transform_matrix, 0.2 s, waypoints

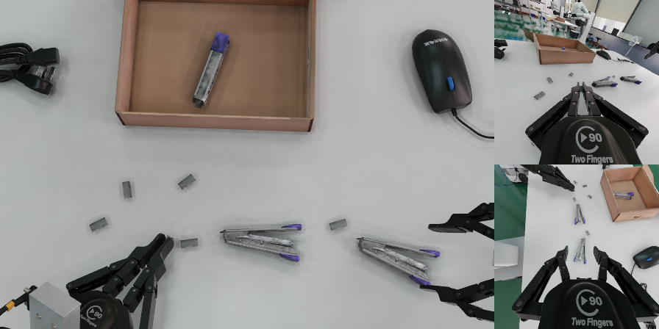R 383 -193 107, 14 66 -74, 98 -21 0, 60. L 408 106 37, 79 -55 -28, -49 -83 26, 8. Camera 299 -2 847, 25 1 -97, 0 -100 -1
right matrix: 0.155 0.978 0.143 0.383 0.725 -0.211 0.656 -0.193 0.672 0.002 -0.741 0.107; gripper: 0.060
left matrix: 0.378 -0.489 0.786 0.408 0.067 -0.833 -0.550 0.106 0.923 0.261 -0.282 0.037; gripper: 0.008

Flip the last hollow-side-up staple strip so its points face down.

right matrix: 0.155 0.978 0.142 0.383 0.726 -0.210 0.655 -0.193 0.670 0.002 -0.742 0.107
left matrix: 0.560 -0.459 0.690 0.407 0.215 -0.724 -0.656 0.086 0.800 0.516 -0.307 0.052; gripper: 0.002
